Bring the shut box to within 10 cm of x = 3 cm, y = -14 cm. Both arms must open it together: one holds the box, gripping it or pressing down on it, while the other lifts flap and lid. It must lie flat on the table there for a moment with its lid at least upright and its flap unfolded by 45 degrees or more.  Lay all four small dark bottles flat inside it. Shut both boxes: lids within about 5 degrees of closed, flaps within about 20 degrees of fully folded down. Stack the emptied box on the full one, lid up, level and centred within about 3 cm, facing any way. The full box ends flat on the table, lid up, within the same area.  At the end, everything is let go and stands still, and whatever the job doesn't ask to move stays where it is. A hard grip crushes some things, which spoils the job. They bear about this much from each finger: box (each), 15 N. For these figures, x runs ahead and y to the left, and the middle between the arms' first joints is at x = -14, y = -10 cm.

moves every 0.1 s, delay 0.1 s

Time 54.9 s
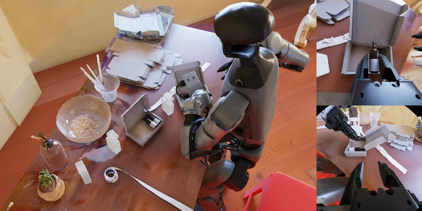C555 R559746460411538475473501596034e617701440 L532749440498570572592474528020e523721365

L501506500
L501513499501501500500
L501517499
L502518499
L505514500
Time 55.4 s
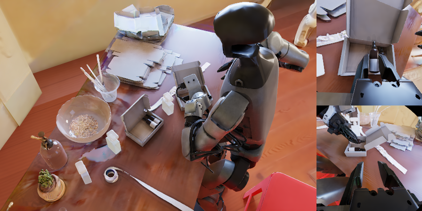C555 R559746460411538475473501596034e617701440 L533753441499569572593473526020e524722364

L507510501
L510506502
L511505503
L508504501
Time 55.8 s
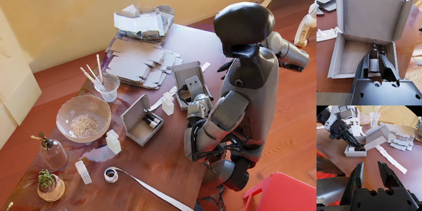C555 R559746460411538475473501596034e617701440 L536756441499569573593474526020e526722364

L504503500
L501502499499499500514
L500502499
L501501499
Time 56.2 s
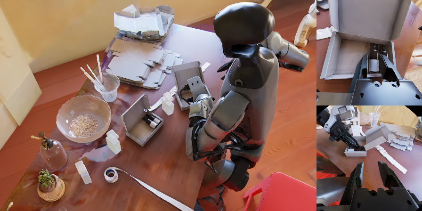C555 R559746460411538475473501596033e617701440 L537756442498569572593474527027e527723365

L501502498500500500492
L501501498500500500491
L500501499500500500494
hold
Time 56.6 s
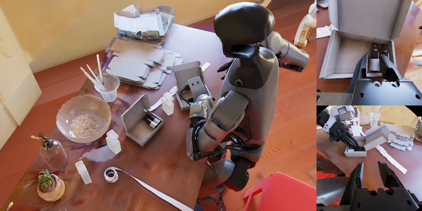C555 R559746460411538475473501596034e617701440 L537757441499569572593474527024e527723365

hold
hold
L498488496500500500508
L497476493500500500508
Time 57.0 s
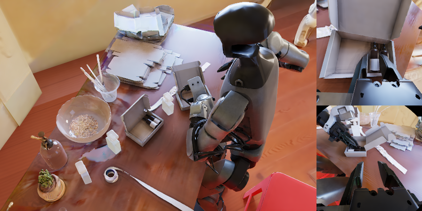C555 R559746460411538475473501596034e617701440 L537756441498569572593474527025e527723364

L492474482500499500505
L487479473500497501500
L487488475499497501500
L487490476500497500500
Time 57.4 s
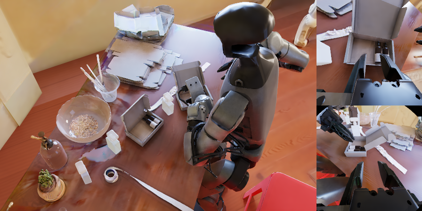C555 R559746460411538475473501596033e617701440 L533750434495570571592477530031e525721359

L484493472500496500500
L481495465500495501500
L479492469501495501500
L475493471501494502500
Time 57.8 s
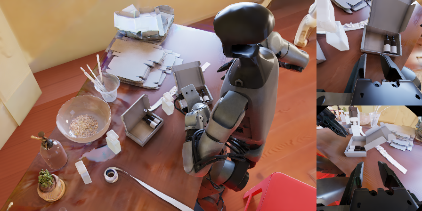C555 R559746460411538475473501596034e617701440 L527749423491572569591478535031e524716348

L473493474501494502500
L470494476500490503500
L465494478500487505500
L468496481499487505500
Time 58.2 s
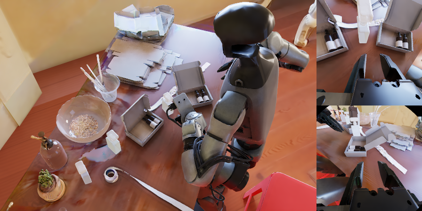C555 R559746460411538475473501596034e617701440 L518748413482572567588482543031e524708338

L465497482499487505500
L462497482498486505500e495485492
L462499482497486505500e495486493
L465501488497485505500
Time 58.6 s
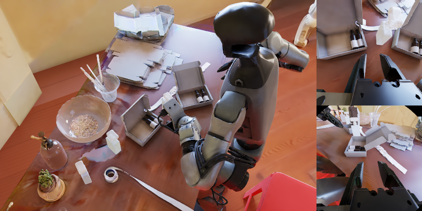C555 R559746460411538475473501596033e617701440 L507747406468572561582488556031e524704334

L469502494498486504500
L473503496498487504500
L479503496498490503500
L483502499498491503500
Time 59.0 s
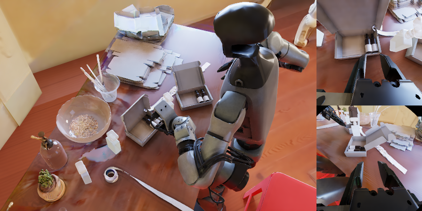C555 R559746460411538475473501596033e617701440 L498748404457572554573493568031e523704335

L485502501498492503500
L488503502498493502500
L491505499497494502500
L492504499497495502500
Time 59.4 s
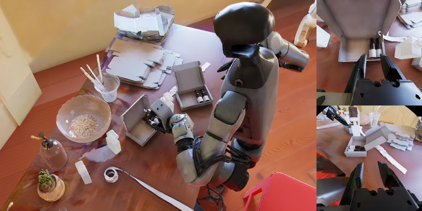C555 R559746460411538475473501596033e617701440 L493748405450571549567496574031e522708338

L492504500498496502500
L491503500498496502500
L491502500498495502500
L493501500498497502500
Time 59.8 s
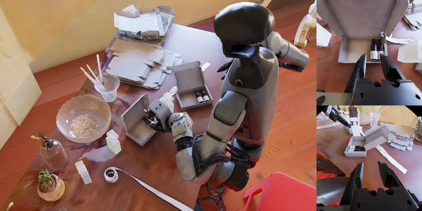C555 R559746460411538475473501596033e617701440 L492750406447572545563498578031e522710340

L496501499
L497501498
L496500498
L497500498
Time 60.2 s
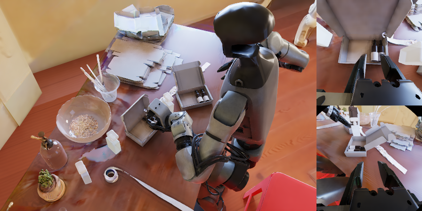C555 R559746460411538475473501596033e617701440 L491750406446572544562499579031e522710341

L497499498
L497499499
L498499499
L498499499
hold
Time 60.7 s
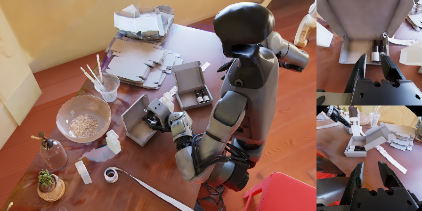C555 R559746460411538475473501596033e617701440 L491750406445572543562500579031e522710341

hold
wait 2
L498507503
L495514505500502500500
L494516507
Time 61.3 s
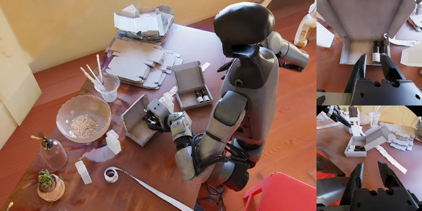C555 R559746460411538475473501596033e617701440 L490751406445571543562500579031e522711341

L494513506
L494510506
L494510505
L494511502
